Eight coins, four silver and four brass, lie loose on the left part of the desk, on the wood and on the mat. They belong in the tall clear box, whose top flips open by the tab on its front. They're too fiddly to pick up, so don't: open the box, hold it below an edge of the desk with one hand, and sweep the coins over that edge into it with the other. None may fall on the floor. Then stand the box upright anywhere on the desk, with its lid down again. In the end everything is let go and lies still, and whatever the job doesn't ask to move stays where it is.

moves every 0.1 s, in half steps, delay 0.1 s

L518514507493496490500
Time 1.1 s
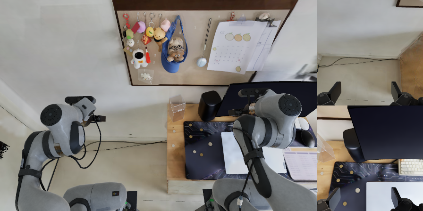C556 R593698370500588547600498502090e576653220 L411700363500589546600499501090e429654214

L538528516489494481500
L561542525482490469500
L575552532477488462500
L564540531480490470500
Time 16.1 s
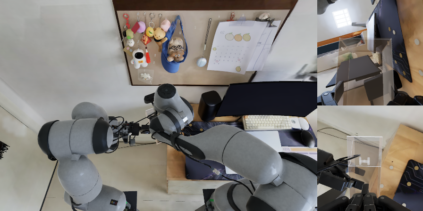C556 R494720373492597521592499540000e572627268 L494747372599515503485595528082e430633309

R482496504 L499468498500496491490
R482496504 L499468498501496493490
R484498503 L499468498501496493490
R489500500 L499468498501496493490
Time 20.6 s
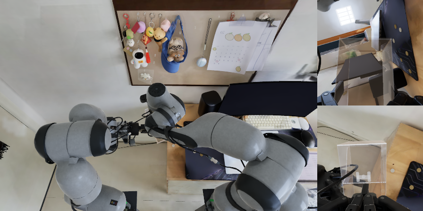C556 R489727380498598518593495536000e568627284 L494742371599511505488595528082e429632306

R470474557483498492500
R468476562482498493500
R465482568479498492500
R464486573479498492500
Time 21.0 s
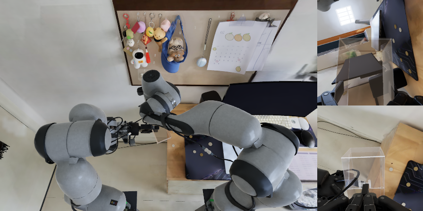C556 R486721386502600509593495536000e566629294 L494742371599511505488595528082e429632306

R463486575480498494500
R463486573482500495500
R465474559488500497500
R469462544492500497500
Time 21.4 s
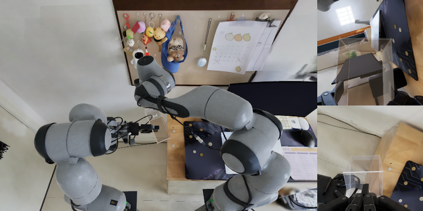C556 R484717394505600500593496536000e563632306 L494742371599511505488595528082e429632306

R499464527497486499514 L481520497508508503490
R530472518500474500510 L464540494515516504490
R557488510500462500508 L449564488525522507490
R580500504500458500500 L439582490529528507490
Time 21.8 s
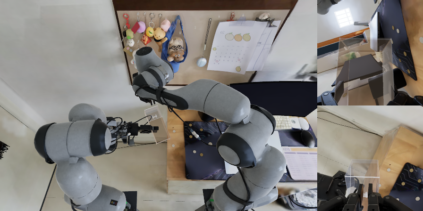C556 R485712397505600498590496544010e563633310 L491745370599514502486593534082e429633308

R579506496500462500500 L444578492523526503490
R580526484501466502500 L456586493521526502490
R578542479502466504500 L466592493520526500490
R571550477502470505500 L474588490519524498490
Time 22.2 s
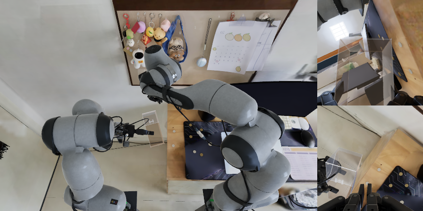C556 R496713398506600498580497560010e566631305 L484757369598520494485587546082e430638317

R575558476502470504500 L484592489516522497490
R577562477502470505500 L490596487516522497490
R573558477502472505500 L494590487514520496490
R575558478504472505500 L498594486514520496490
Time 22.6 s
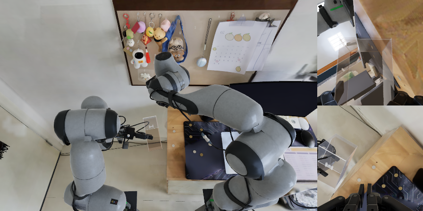C556 R506722396505600498571498570010e568629299 L483769368597523489487583554082e432645328

R577558477504472505500 L501600487512520497490
R571556477504472505500 L501596487512518497490
R569560478502472505500 L501600487513518499490
R565566480502470505500 L502604486513518499490
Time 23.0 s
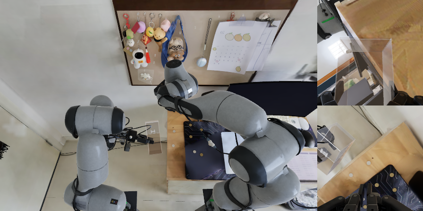C556 R516730394505600498561499579010e569628295 L484782367595525484489579560082e435654336

R559564480502470505500 L503598488512516497490
R545574482502470505500 L503600488512516497490
R534582483504468505500 L503602488514516496490
R524580485504470505500 L503598488513514494490
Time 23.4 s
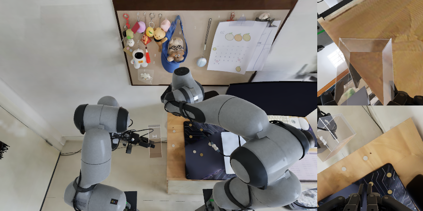C556 R523741392504600499550499587010e570628294 L485796366593529479491575565082e437663343

R512588488502470504500 L512588488510514493490
R502594495502468504500 L519578489508512494490
R496592502502470504500 L522566490508510494490
R492602506501468502500 L526546490506506493490
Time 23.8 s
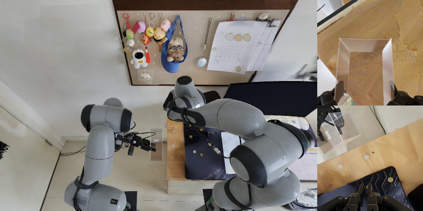C556 R524752390502600499538500592010e570628297 L488807365592531475494572569082e439671348

R488606507501466502500 L529530492503504492490
R485600506501468502500 L529520492503500492490
R484598503501470502500 L525514493502500495490
R484590503501472502500 L518514492502500495490
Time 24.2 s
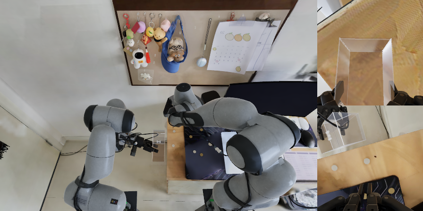C556 R523765391501600499526500597010e570631305 L491809365592530474495572569082e439674349

R486580502501474502500 L516512491502500495490
R487568501501476502500 L513512490502500495490
R492554501501480502500 L511510491502502495490
R493546503503482501500 L512510488502502495490
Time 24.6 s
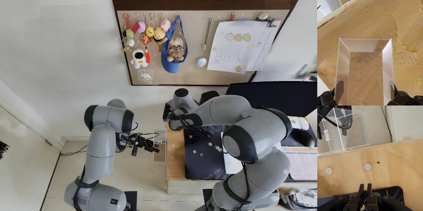C556 R522775390501600499518501598010e569633312 L493810365592530475495572570082e440674349

R493538503503482501500 L513510490502502495490
R493536503503484501500 L512512488
R493534503503484501500 L513512490
R493534503503486501500 L513512490
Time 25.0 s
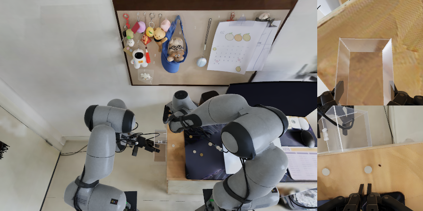C556 R521778391501600499513501599010e569635315 L493810365592530474496572570082e440674349

R493536503503486501500 L511512491
R493534503503486501500 L510512489
R493528503501488502500 L510512489
R495522502501490502500 L509512490
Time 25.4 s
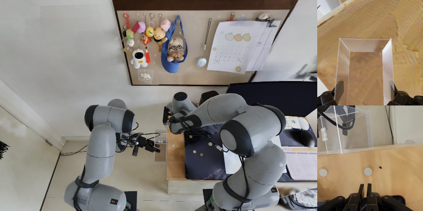C556 R521781390501600499511501599010e569636317 L494810365592530474496572570082e440674349

R495516504503490501500 L509510490
R494514507503492501500 L509510490
R493514505503492501500 L507510490
R493514505503492501500 L505510491
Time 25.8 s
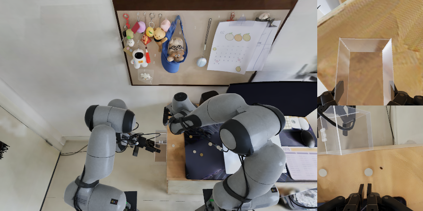C556 R521781390501600499510501599010e569636318 L495810365592530474496572570082e440675349

R493514505503492501500 L503510492
R493514505503492501500 L502508495
R493514505503492501500 L503506497
R495512502501494502500
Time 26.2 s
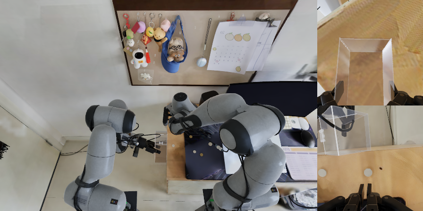C556 R521782391501600500509500600010e569636318 L495811364592530474497571570082e440676349

R496510502 L502496504
R499504503 L502494504
L502492504
L502492504
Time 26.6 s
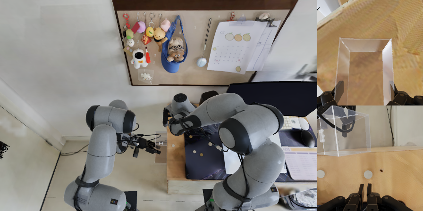C556 R520783391500600499508501600010e569637319 L495812364592530474497571570082e440676350

L502492504
L502492504
L501492502
L501494502
L500494500
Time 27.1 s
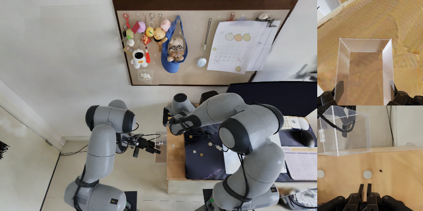C556 R520783391500600500507500600010e569637319 L495812364592529474497571570082e440676350

L500494500
L500496500
L500496500
R496474491501512502490 L485490500
R492448482503522503490 L470484500
R485422472504536505491 L458474499495498498490
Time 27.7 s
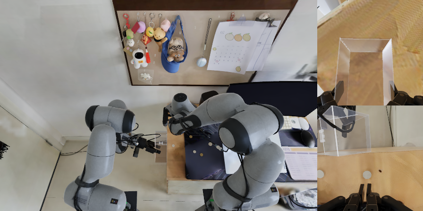C556 R520782391499600500509500600000e569636317 L494812365592529475497571570082e439676350

R480398461506544504500 L448462497490496498490
R487402451505540502500 L450460491488498499490
R483406442505544502500 L457442486478494499490
R478416435506550504500 L468424481467488499490
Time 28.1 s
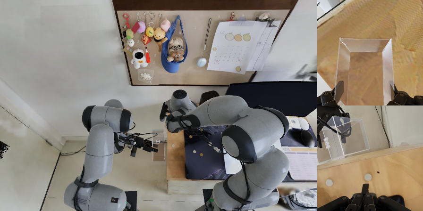C556 R515770390496600503527498596000e568633310 L489809367594526478496573568082e436675350

R467430436505556507500 L474406476458484499490
R460442435505560507500 L476396476455482498490
R455454437505560507500 L476392476453482499490
R450464441505560507500 L476392476453480499490
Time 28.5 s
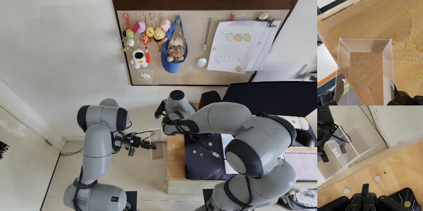C556 R507762385494600507552497585000e567630300 L487799366596519482492586551082e432670348

R447470445505560507500 L477400477456480500490
R447472449508560508500 L480408478461482500490
R448474451508560508500 L485430480471486500490
R450476452510560507500 L489452485483490501490
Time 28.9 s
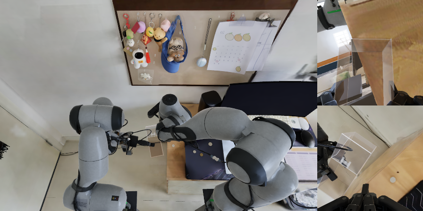C556 R496759379492599510574499567000e566629296 L485788365598515487490594533082e430664344

R455482452511558504500 L493468488489494500490
R455486452511558504500 L494476492494496501490
R459498448511556504500 L494480492494496501490
R464506448511552504500 L495478493495496502490
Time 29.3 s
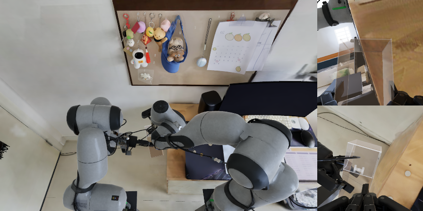C556 R486757372493598516590499544000e565629295 L485787364598515488490595531082e429661343

R476512456509542505500 L495478493495496502490
R486526469506530504500 L493478494
R495534483503522503500 L493478494
R498538490501516502500 L493478494
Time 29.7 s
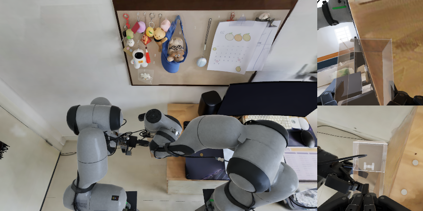C556 R482759368495598521596499528000e563629295 L485787364598515488489595531082e429661343

R496536491501512502500 L493478494
R498532495501510502500 L493478494
R499526498501508502500 L495480493
R500524500501506502500 L498484495
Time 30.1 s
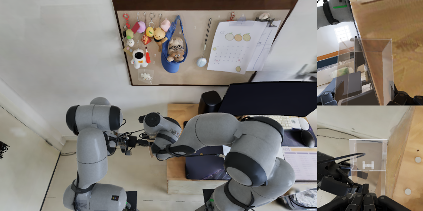C556 R481763367495598521597499525000e563630298 L484785364598515489489595529082e429660342

R499522503 L500492496
R499522503 L503500497
R498518501 L503506497
R497512499 L504508498
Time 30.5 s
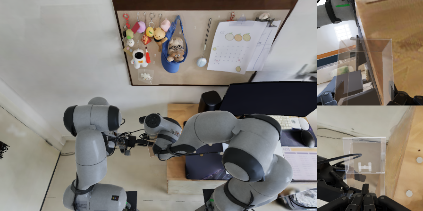C556 R482766368495598522597499525000e562631301 L484783363598515490488595528082e428658340

R496506500 L503510501
R495502498 L503510501
R496502500 L503510501
R497502497 L503510501
R497502497 L503510501
R497502497 L503510501
R497502497 L503510501
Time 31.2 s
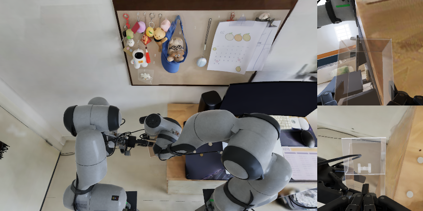C556 R482766368495598521597500525000e562631302 L484783363598515490488595528082e429658340

R497502497 L503508501
R497502497 L501508502
L499508503
L499508503
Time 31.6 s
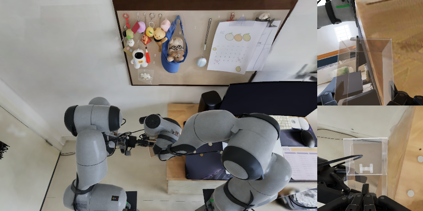C556 R481766368495597522597500523000e562631302 L484783363598515489488595528082e429658340

L497508503
L499508503
L499508503
L499508503
R500510504 L499508503
R499520507498498501500 L499508503
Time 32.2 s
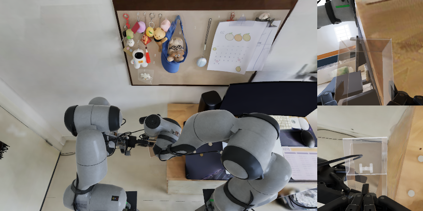C556 R481767368495597522597500523000e562631303 L484783363598515489488595528082e429658340

R498528510 L499508503
R495534513 L499508503
R494532511 L501506502
R491528510 L500504500
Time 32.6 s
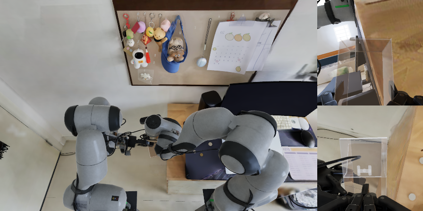C556 R482771370495598522597500523000e561633306 L484784363598516489488595528082e429658340

R492522512
R491514515
R491506519 L503492497
R492502521 L507490495
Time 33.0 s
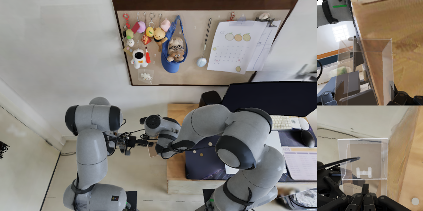C556 R481773371495598521597500523000e560634310 L483786364598517490486595528082e429659341

R493498523 L506488493
R493498525 L506488493
R495492524496498500500 L506488493
R497486523493498499500 L506488493
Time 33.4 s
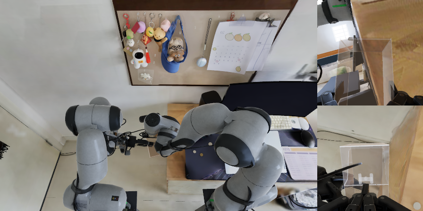C556 R479772374494597522597501522000e560635311 L483786364598517490486595528082e429659341

R498480525488496497500 L505488491
R497474528486498498500 L506488489
R496470535486498498500 L506490489
R493470538484498498500 L506490489
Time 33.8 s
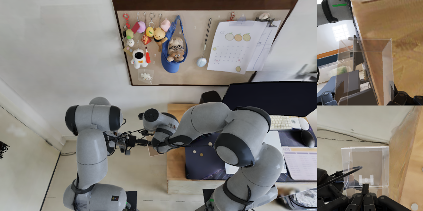C556 R479769377495598519597500523000e560635312 L483786365598517490487595528082e429659341

R493474543481498497500 L506490489
R492476545478498499500 L506490489
R489482549475496498500 L504492489
R486486552475496498500 L504492489
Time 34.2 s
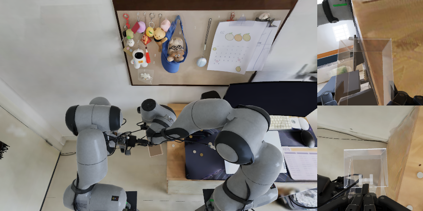C556 R478764384498599513598499522000e560636315 L484785365598516490487595528082e429659341

R481496552473496499500 L500492491
R480502548471498500500 L499492492
R481508530475496502500 L498492495
R482498519479496503500 L497492497
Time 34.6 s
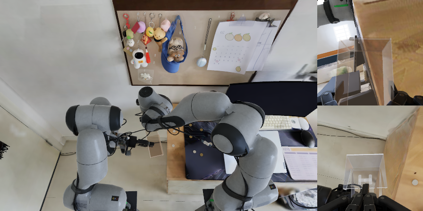C556 R477761394501600506598498522000e560640322 L484785363598516489487595527082e430659341

R485486506481496502500 L496492500
R490466491484496503500 L496492502
R491450484486496504500 L495494504
R492456482488496503500 L493498505
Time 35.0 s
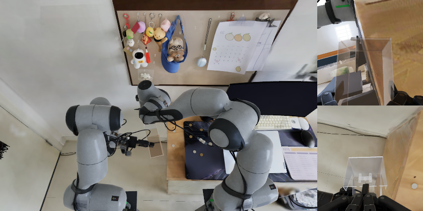C556 R476760397501600501598499521000e559643325 L485784363598514489489595528082e430659341

R493464479491494504500 L491502504
R495472478491494504500 L493502503
R497476477493494503500 L493504503
R498478477493496503500 L493504503
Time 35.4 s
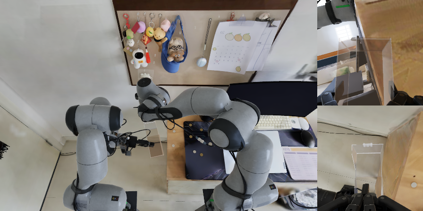C556 R476758397501600501598499522000e559643325 L485784363598514489489595529082e430659341

R498478477493496503500 L493504503
R498478477493496503500 L493504503
R498478477493496503500 L493504503
R498478477493496503500 L493504503
R501478482495496502500 L493504503
R504480489 L493504503
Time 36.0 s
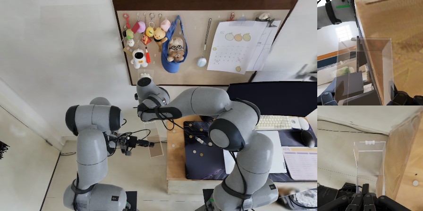C556 R475757395499600498597501523000e560643325 L485784363598515489489595529082e429659341

R507486495 L493504503
R505494496 L495502502
R505498496
R505498496
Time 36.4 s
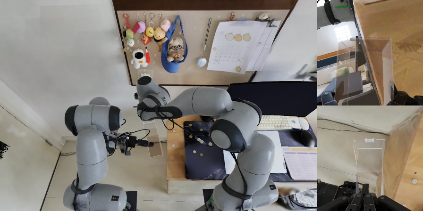C556 R475755395499600498597501523000e560642324 L484784363598515489488595529082e429658341

R505498496
R505498496
R503498497
R503500497
R503500497
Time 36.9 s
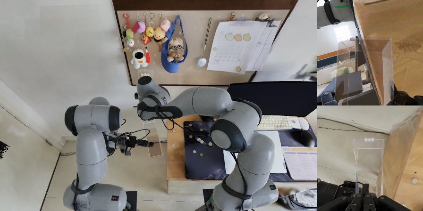C556 R475755395499600497597501523000e560642324 L484784363598516489488595529082e429658341

R503500497
R503500497
R503500497
R503500497
R524504496500488500514 L503520501511508500490
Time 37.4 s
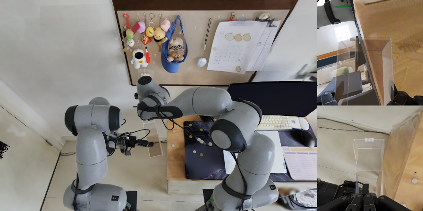C556 R475755395499600497597502523000e561642324 L484784363598516489488595528082e429659341

R546506495500474500510 L505540502522514501490
R569508493502462499508 L507566506536522502490
R584510493503456501500 L511588504543526503490
R589510493503452501500 L514606502547530501490
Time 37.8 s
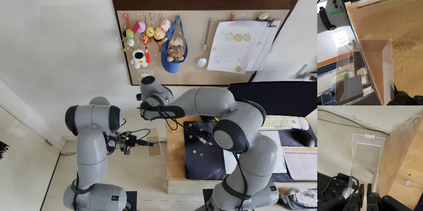C556 R481756394500600496593502537010e563640322 L483787364597519485488591539082e429660342

R590510491505450502500 L516614502548532500490
R588508492505450502500 L524614500547530501490
R586508491505450502500 L530610500544530500490
R586506491507448501500 L541586495530522500490
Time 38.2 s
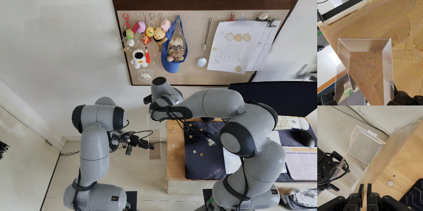C556 R495757393500600495580502560010e567636317 L485800365594527477492579561082e432667346

R584506491507448501500 L551564493519516498490
R582510492507448501500 L549542492510510498490
R580512493507448501500 L541530493507504497490
R572522494506448504500 L533524496505502498490
